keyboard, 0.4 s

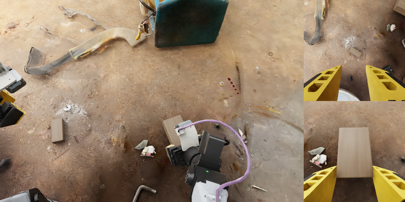R 103 688 186, -20 77 61, 94 -3 35, 69. L -361 499 233, 30 91 29, 71 -1 -70, 48. Camera 744, 0 89 45, 100 0 0

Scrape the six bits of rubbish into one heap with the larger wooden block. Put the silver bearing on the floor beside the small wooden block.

R> d28 f1 s8 k2 e3 x41
